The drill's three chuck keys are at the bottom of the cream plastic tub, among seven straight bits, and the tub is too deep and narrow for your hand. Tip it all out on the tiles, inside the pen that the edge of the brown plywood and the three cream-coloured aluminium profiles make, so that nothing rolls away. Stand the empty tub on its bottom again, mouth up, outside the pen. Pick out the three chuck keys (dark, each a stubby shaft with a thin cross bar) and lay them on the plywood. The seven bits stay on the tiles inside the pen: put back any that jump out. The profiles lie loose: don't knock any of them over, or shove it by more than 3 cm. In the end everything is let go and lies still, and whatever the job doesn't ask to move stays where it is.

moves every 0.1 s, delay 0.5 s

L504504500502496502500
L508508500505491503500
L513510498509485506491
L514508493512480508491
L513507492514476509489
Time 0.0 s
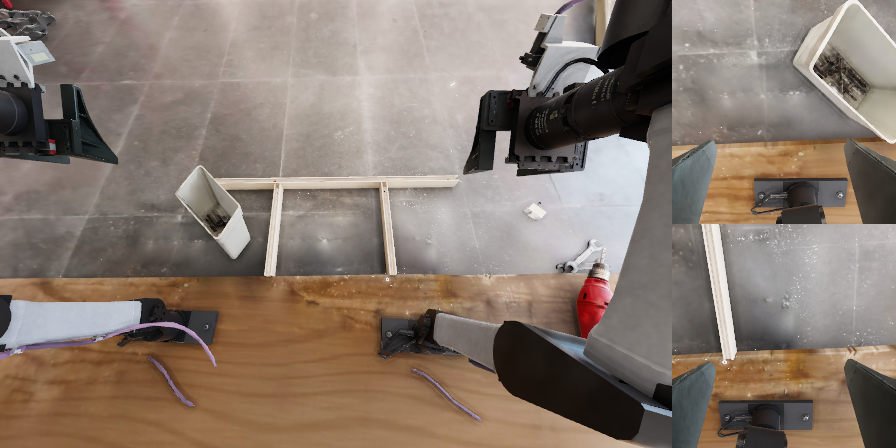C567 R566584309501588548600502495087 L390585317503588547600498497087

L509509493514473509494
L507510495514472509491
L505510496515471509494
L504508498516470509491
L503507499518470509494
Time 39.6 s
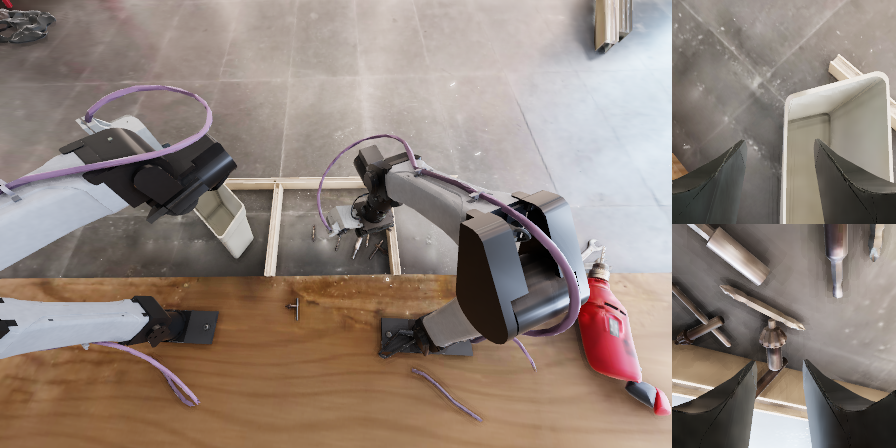C567 R526655308484598493465501594031 L411609315434550556568510572045

R500503496498499502481
R500503496498499502481
R500503496498499502481
R500495496498499502490
R500487496498499502490
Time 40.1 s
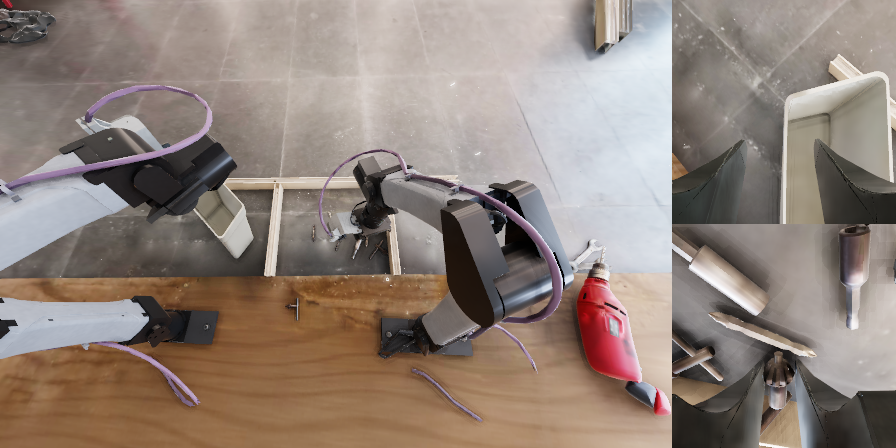C567 R526662308484598493465501594020 L411609315434550556568510572045

R499473497
R498459501
R493445512505504504490
R490437517509509505490
R487446509508516505490
R484456498507522504490
R478468486505526503490
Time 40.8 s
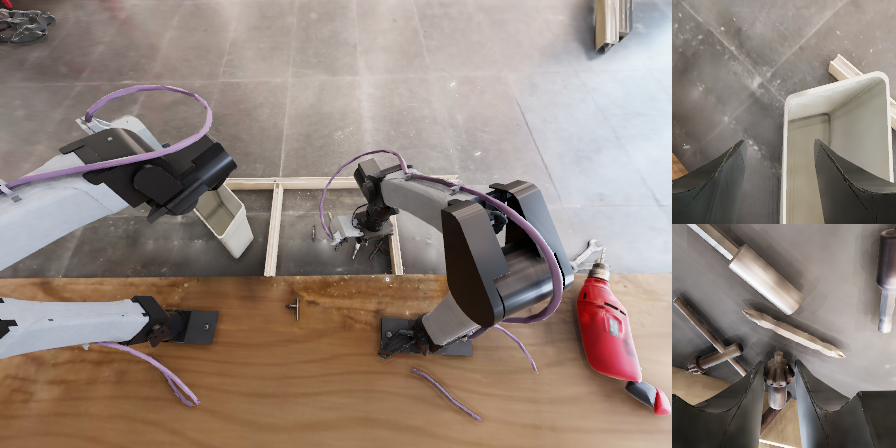C567 R528660303486598485465509593020 L411609315434550556568510572045

R471474477504527503490
R471481470503528503490
R474488466501529502490
R483492474500524501490
R483492475501524500490
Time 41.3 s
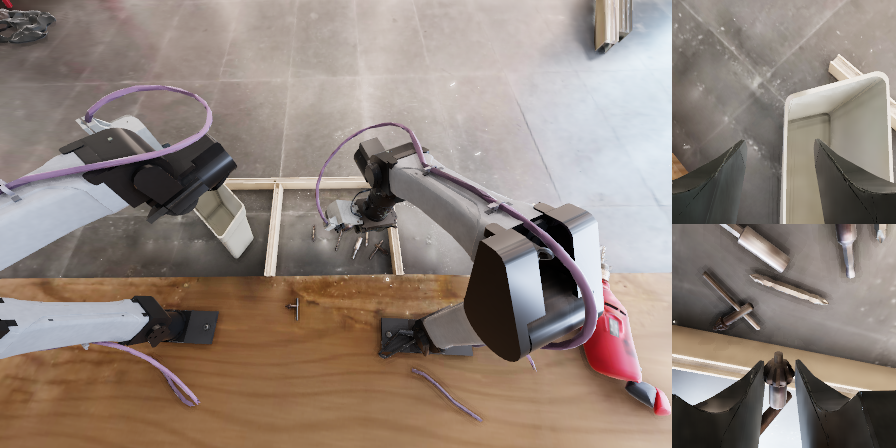C567 R524644303483598493480504598020 L411609315434550556568510572045

R480492473502525500490
R483491477502521501490
R483491476502523501490
R481492474503525501490
R483492478503520502490
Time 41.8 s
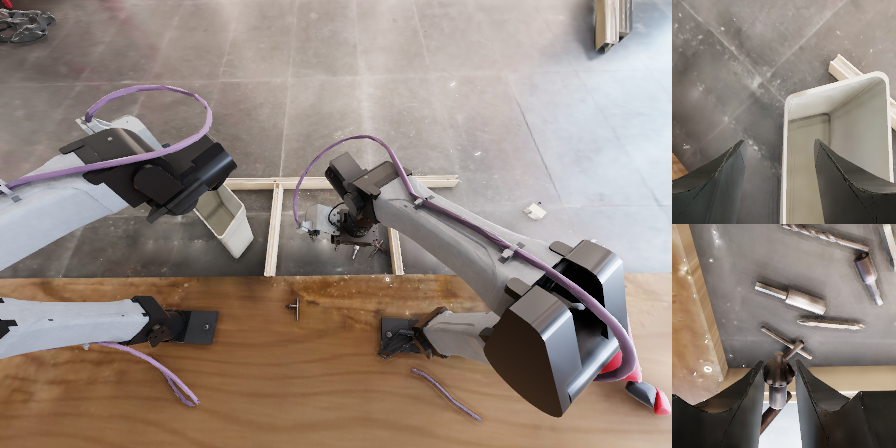C567 R513641291482598498507504600020 L411609315434550556568510572045

R482491477503523502490
R480491475503525502490
R482492479503521502490
R482492478503523502490
R479492476503525502490
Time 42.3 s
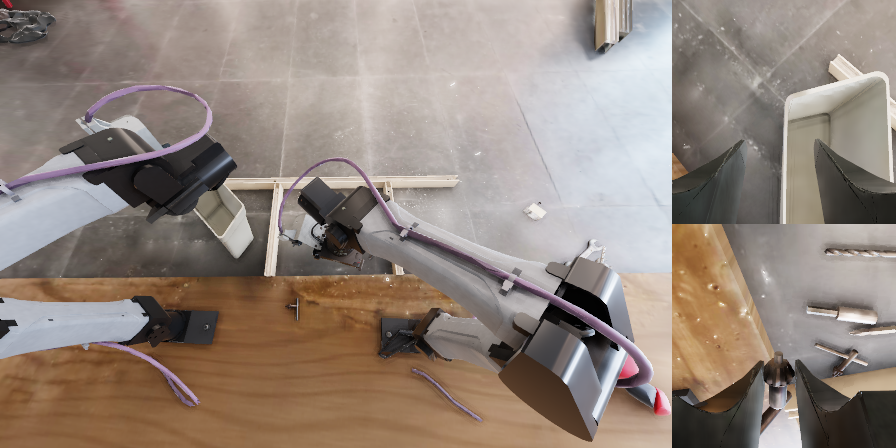C567 R504641280483599502528503596020 L411609315434550556568510572045

R482492481503521502490
R480495482503523503490
R477497481503526502490
R477509483503528502490
R480516490503529503490
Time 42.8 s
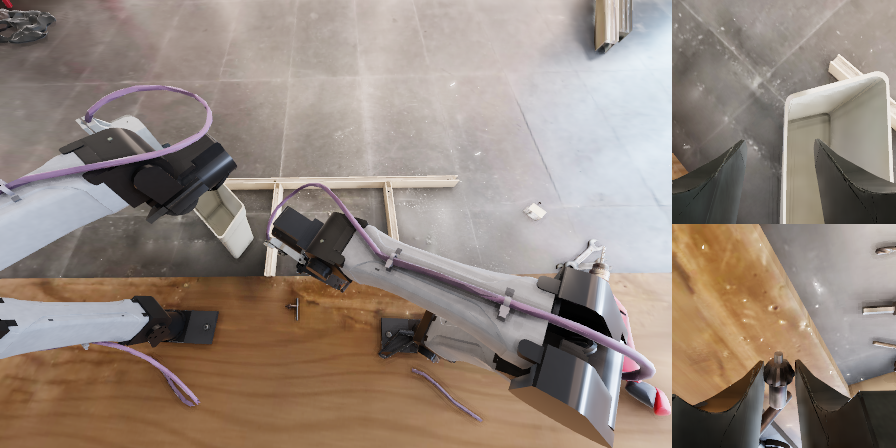C567 R497641269486599506549501587020 L411609315434550556568510572045

R488512498503523503490
R498515499502516500490
R499515501503511501490
R500515502503507500490
R501512502502505500490
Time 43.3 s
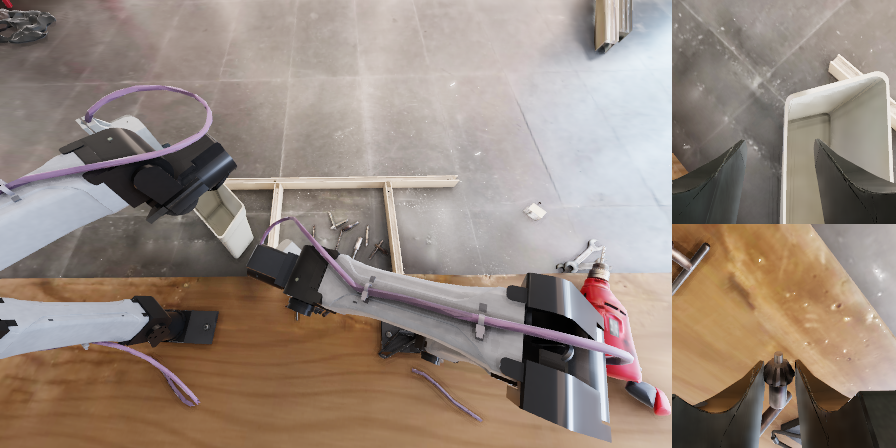C567 R488645261487598511570501571020 L411609315434550556568510572045

R500510502502504500490
R500508502502503500490
R500507502502503500490
R500506502502502500490
R499506503502502500490
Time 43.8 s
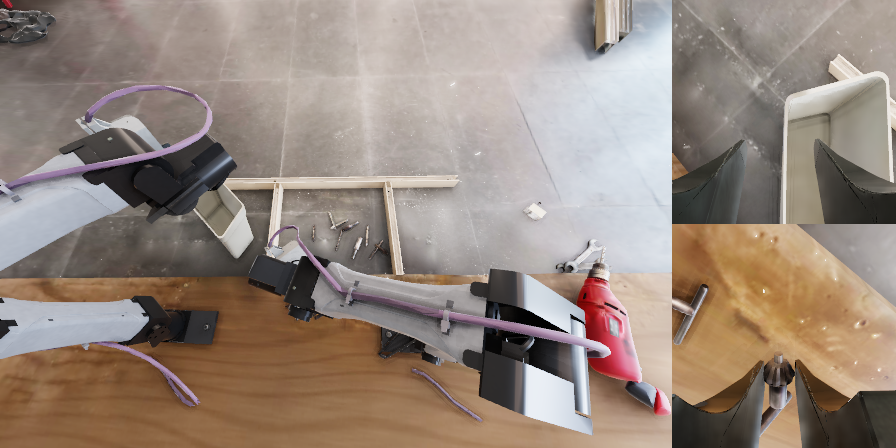C567 R488652260489598513579501561020 L411609314434550556568510572045

R500505503502502500490
R500502503502502500490
R500502502
R500501502
R500501502
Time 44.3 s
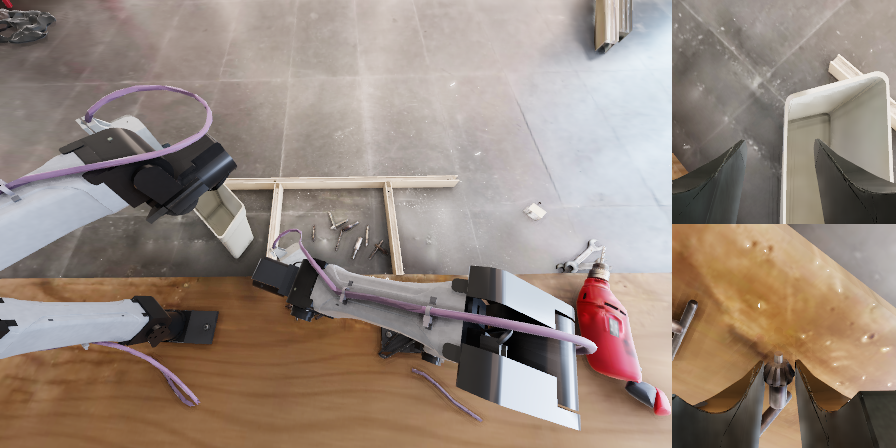C567 R488656260489599513581501559020 L411609314434550556568510572045

R500502502
R500502502
R500502502
R500502502
R500499502502501500521
R500495502502501500521
R500480503503501500517
R501465503
R495448506504507503500
R485435510505512508500
R490441516506519509500
R499453520506524508500
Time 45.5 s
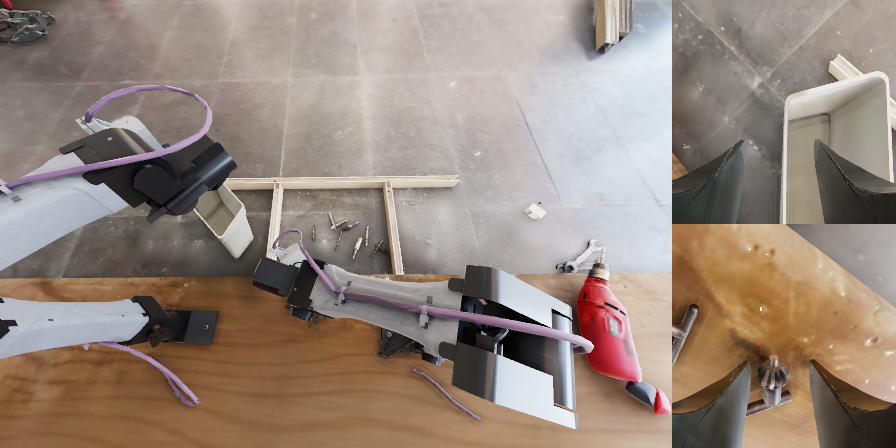C567 R489656259491599513581499559040 L411609314434550556568510572045

R511468526506528506500
R517475531506529506500
R522480533506529505494
R527485533505528504494
R531490531504527502494
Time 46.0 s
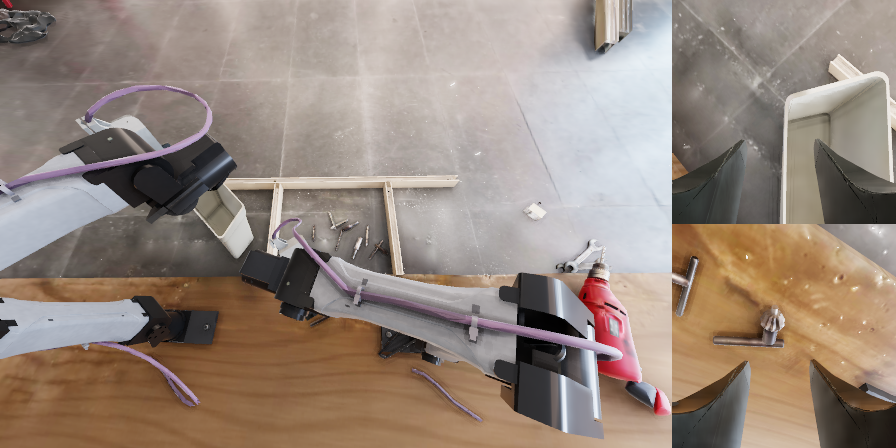C567 R492640260496599513588497548040 L411609314434550556568510572045

R535493529503527501500
R536494528503526500500
R536493528504526500500
R536493528504525500495
R536493528504525500495
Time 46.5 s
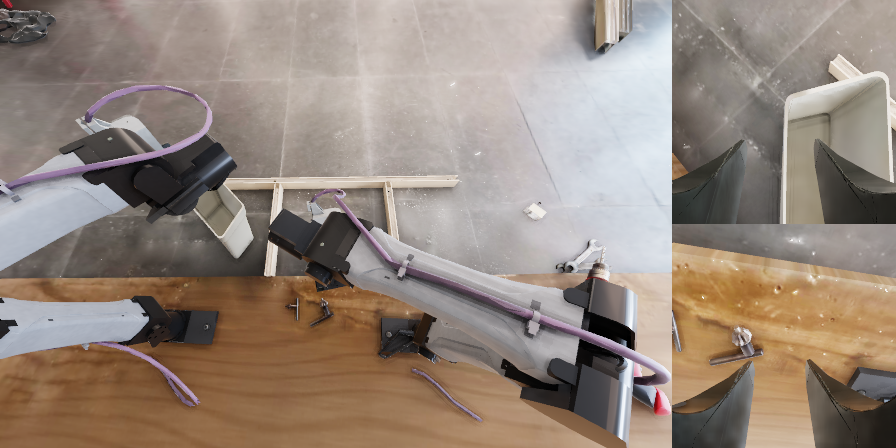C567 R501636273499599517599500511033 L411609314434550556568510572045

R535495527503525499495
R534496525503525499500
R523496516503518499500
R518502513503518498500
R517508511502520498500
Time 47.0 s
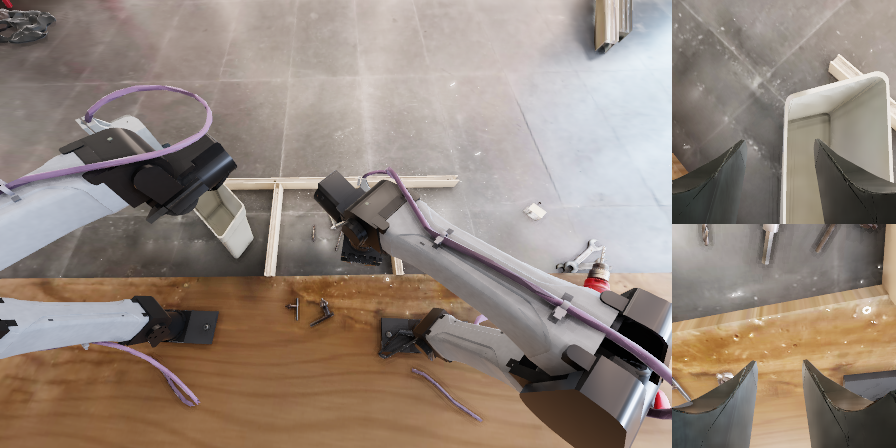C567 R515635285504599516597500476027 L411609314434550556568510572045

R515508509502517498500
R510510506502513498500
R506511505502509499500
R506512504502508498500
R506511503501507498500
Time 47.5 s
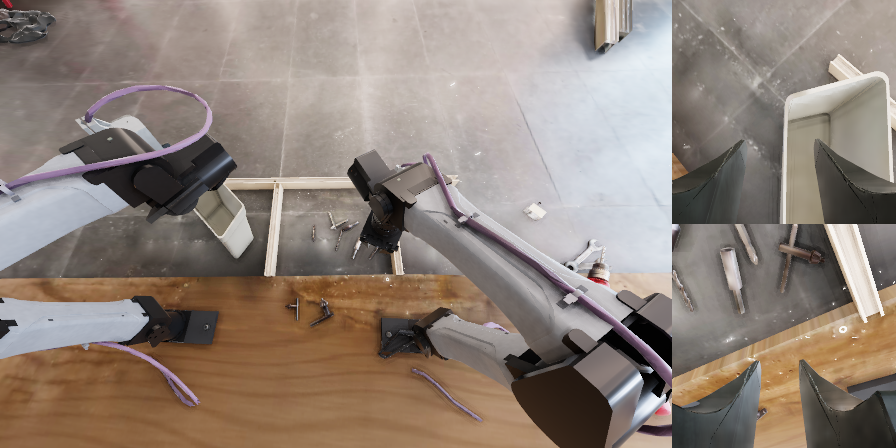C567 R524637291509598515587500451025 L411609314434550556568510572045

R505508503502506498500
R505507503502505498500
R506506503502505498500
R506507503502505498500
R506506504502505498500
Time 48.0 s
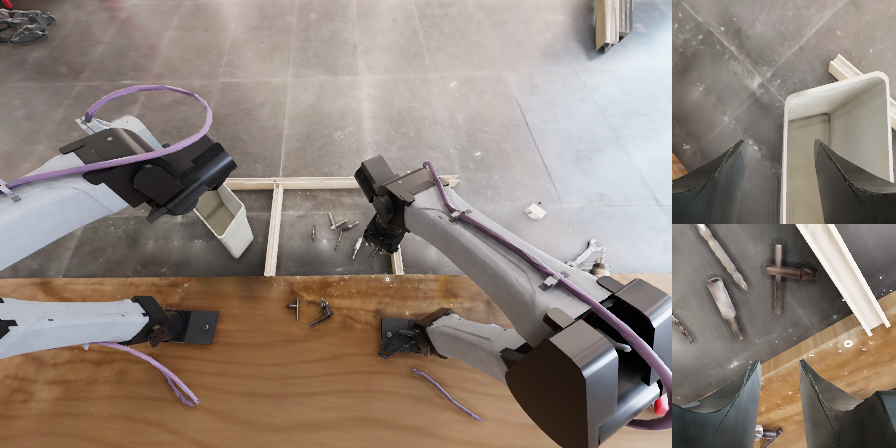C567 R526642292511599513581499441025 L411609314434550556568510572045

R506503503502504498500
R505500504502503498500
R505498504502502498500
R505498504502502498500
R505497504503502498500
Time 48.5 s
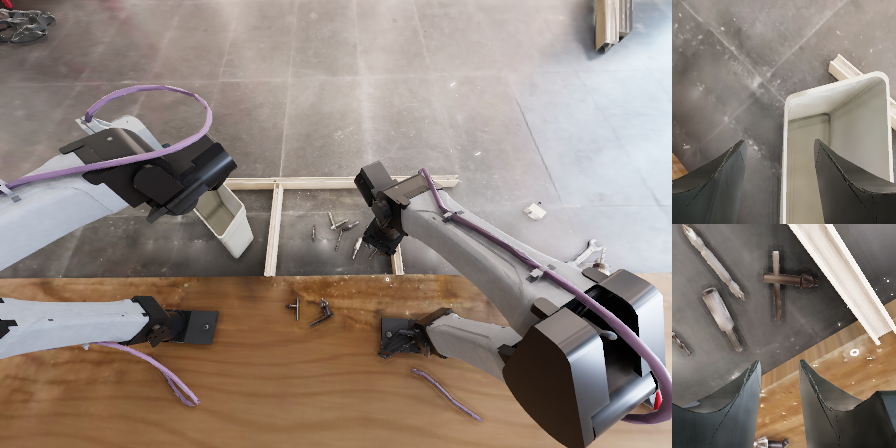C567 R526646292511599513579499438025 L411609314434550556568510572045

R505497504503502498500
R505497504503502498500
R505497504503502498500
R505497504502502498500
R504497504502502499500
R503497503
R503497503
R503497503
R503497503
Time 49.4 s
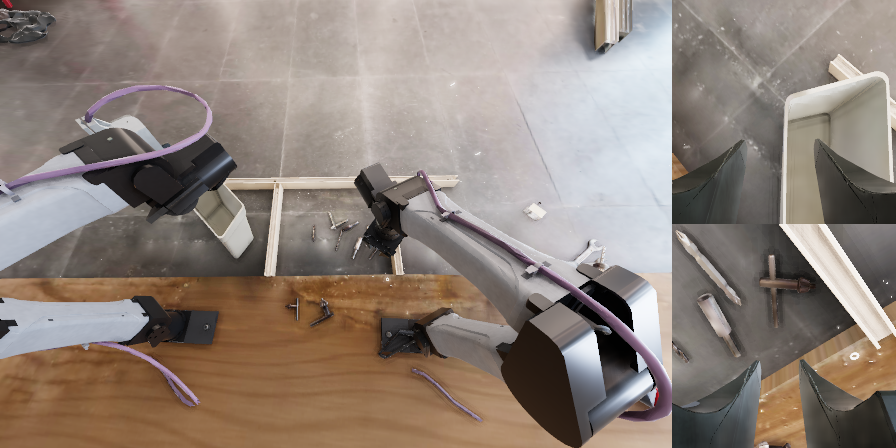C567 R526646292512598513578499438025 L411609314434550556568510572045

R503497503
R503497503
R502497503
R501497502
R500498502
R500497502
R500498501
R500498501
R500497501
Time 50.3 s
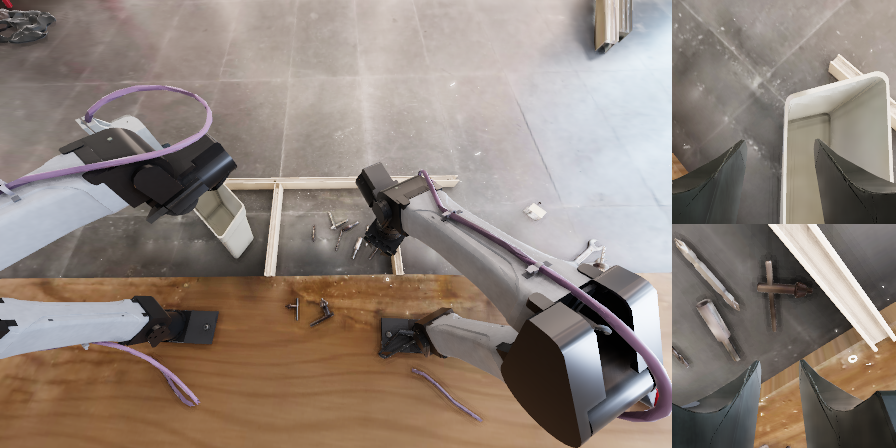C567 R527646293513598513577498437025 L411609314434550556568510572046

R500497501
R500498501
R498502505501498500500
R497507509501496500500
R498522507501496500500
R500536502499496499500
R503544495497497498500
R504531493496497498500
R504520493497497498500
R502513497498497499500
R501510498498497499475
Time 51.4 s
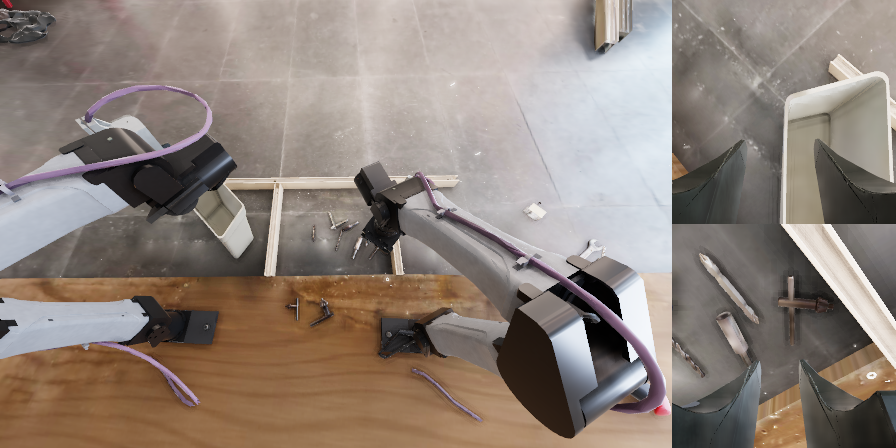C567 R526652297511598518578503437025 L411609314434550556568510572046

R502507497498497499475
R501504498499498499490
R501504498
R501504497
R501504497
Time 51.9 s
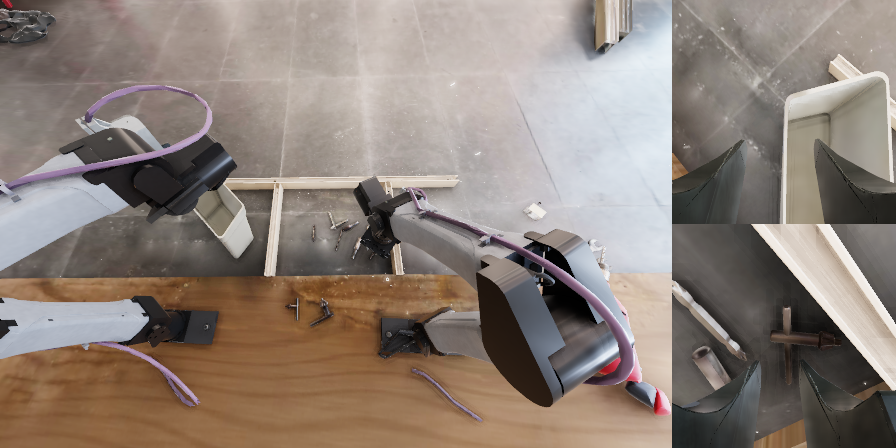C567 R526661296512598516578500438010 L411609314434550556568510572046

R501495497
R501487497
R500473499
R497459506502498501496
R491443508505493503496
R488435504506489503496
R483451490506485503496
R478470479506483504496
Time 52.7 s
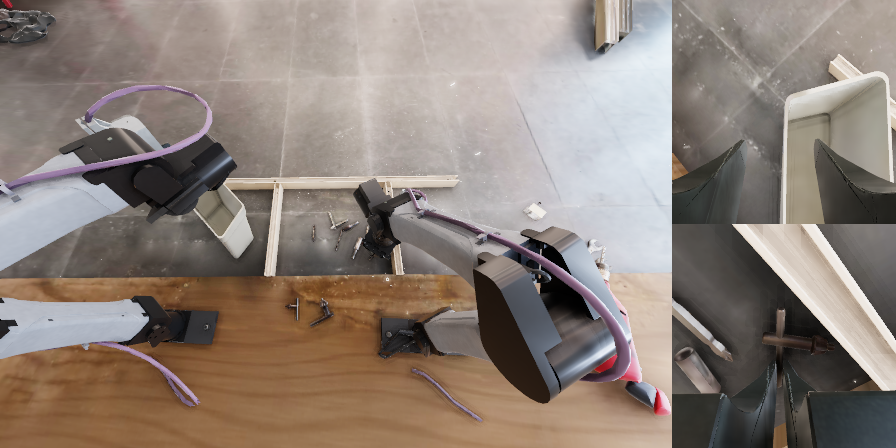C567 R528661293514598512578496438004 L411609314434550556568510572046

R478483468503483502496
R481491462501485501496
R484497459500487500496
R485499458500489500496
R490499472500493500496
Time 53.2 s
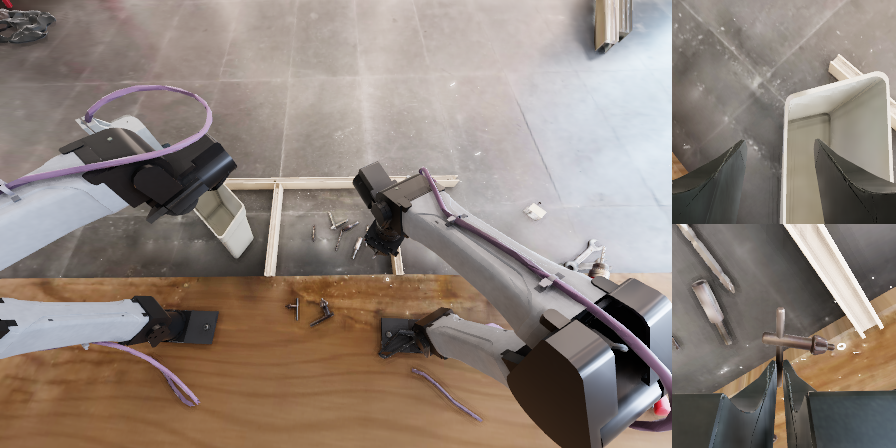C567 R524641289512598516584499446004 L411609314434550556568510572046

R490499473500494500496
R488499468500493500496
R486499459500490500496
R490499472501495501496
R492509476501495501496
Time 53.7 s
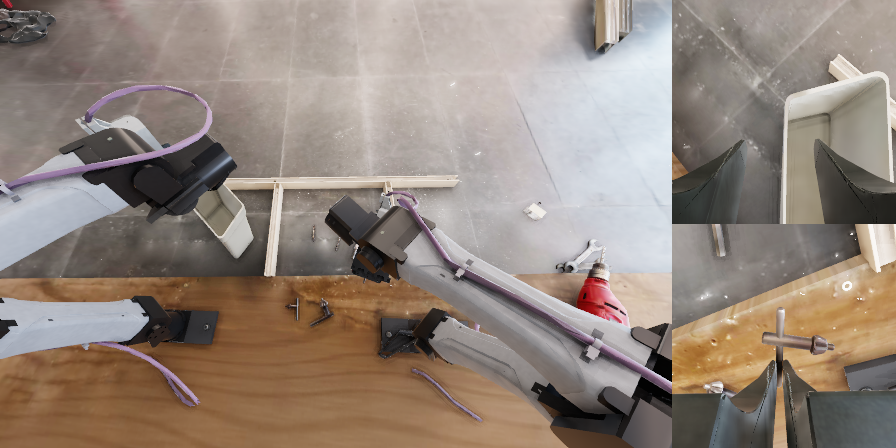C567 R517639274508598518593499464004 L411609314434550556568510572046

R492518475500493500496
R491522473500490500496
R494523482500493500496
R499524491500497499496
R502522496
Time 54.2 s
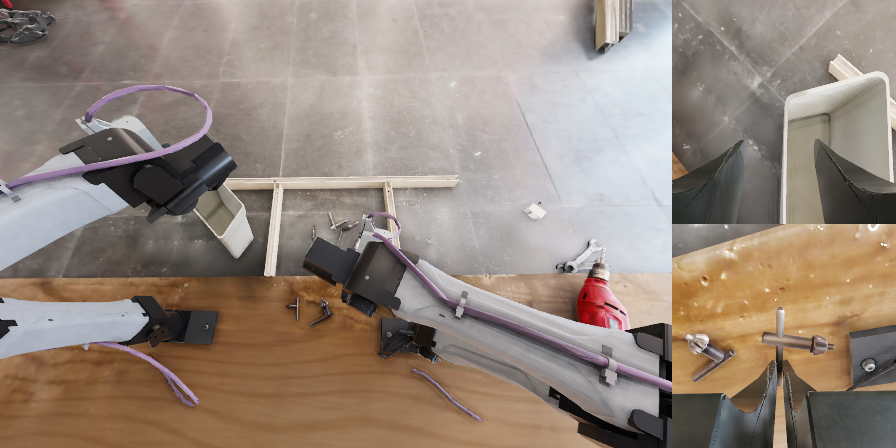C567 R512640261505598519597499477004 L411608314434550556568510572046

R502518497499498498496
R502515498500498498496
R502512498500497498496
R502511497500497498496
R502510497500497498496
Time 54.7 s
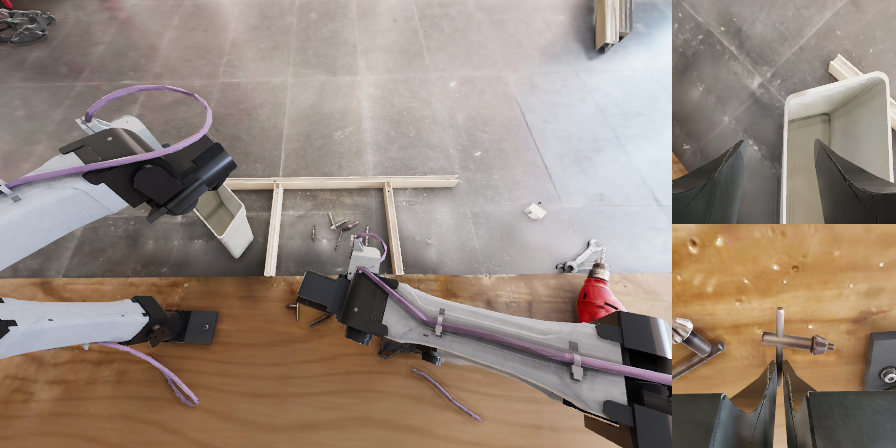C567 R509648255502598520599501485004 L411608314434550556568510572046

R502510498500497498496
R502510498500497499496
R502507498500497499496
R502504498499497498496
R503504498499497498496
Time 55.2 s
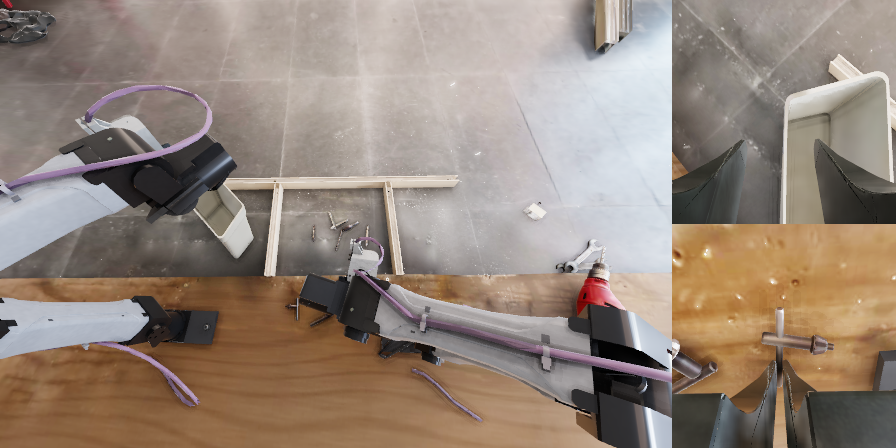C567 R509654255503598520599500485004 L411608314434550556568510572046

R502504498499497498496
R502504497500497498496
R502504497500497498496
R502504498499497498496
R503504498499497498496
R502501498499497498537
R502498497499497498536
R502484497500497499525
R500471498
R495452503501497503500
R491440508502497505500
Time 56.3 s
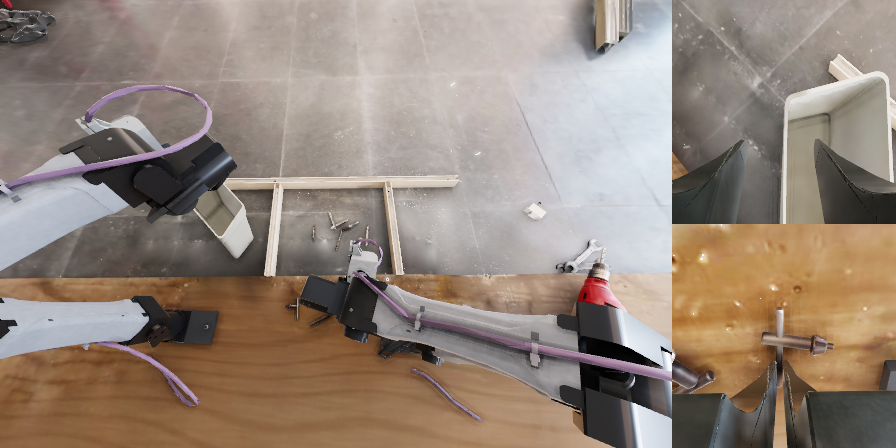C567 R509656255503598520599500485015 L411608314434550556568510572046

R501449517504496505500
R510462525505496505500
R517473525505495502500
R520477527506493501500
R522480529506492501500
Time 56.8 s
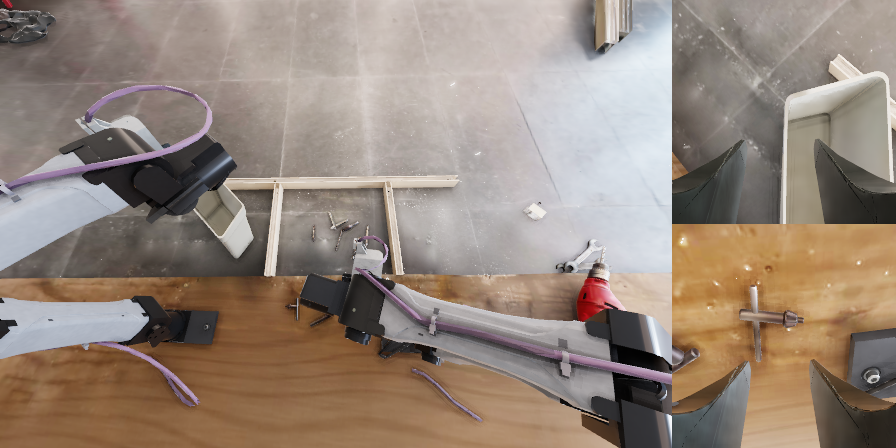C567 R513647254508598518599495486040 L411608314434550556568510572046

R524481529506491501500
R526482529506490500500
R527482529507490499500
R524482528506489499500
R523481530507489500500
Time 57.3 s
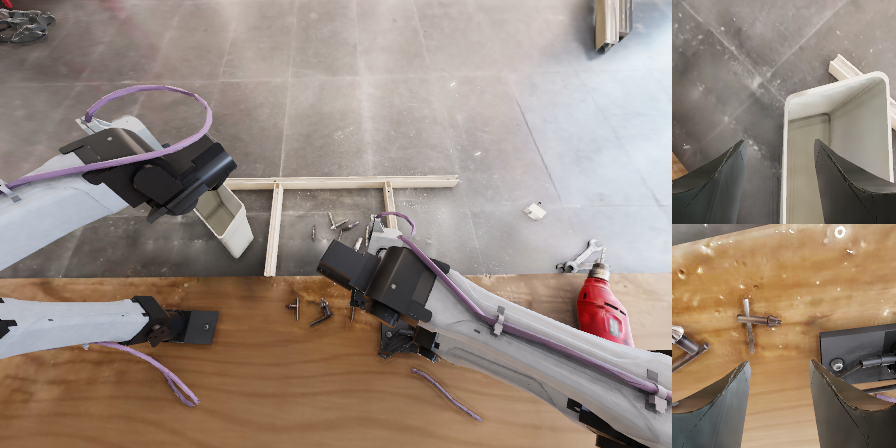C567 R520635264504597523598500482040 L411608314434550556568510572046

R522481530507489501500
R520481527506488501500
R511484519504488501500
R507485517504488502500
R506486517504490502500
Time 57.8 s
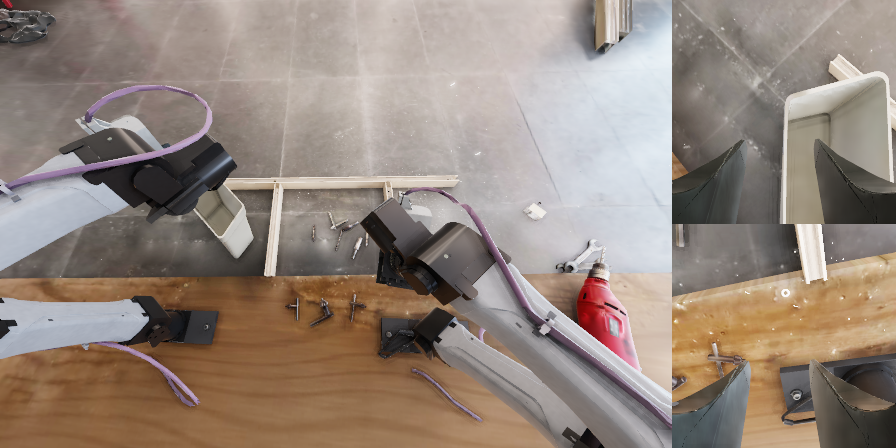C567 R532632274506596529598499482040 L411608314434550556568510572046

R505486517504492502500
R503487515503492502500
R501488514503493503500
R500488513504493503500
R500488512504494503500
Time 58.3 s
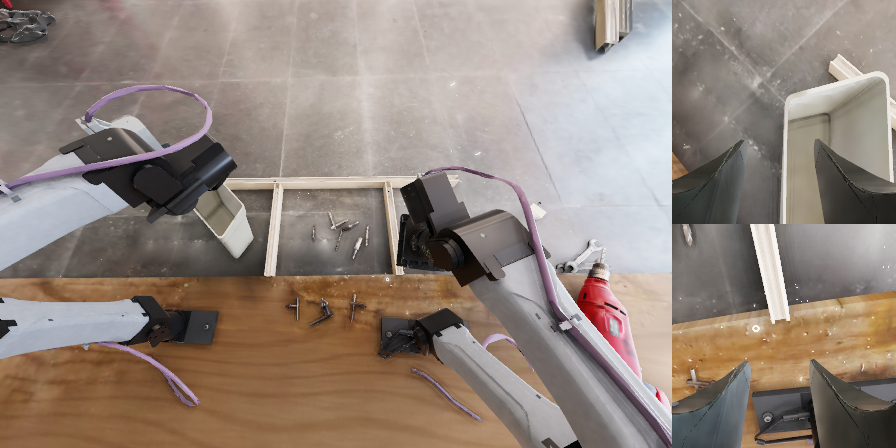C567 R542628283506594534599499486040 L411608314434550556568510572046

R500488512504494503500
R499488513504494502500
R498488512503494502500
R496489510503495502500
R495490508503496503500
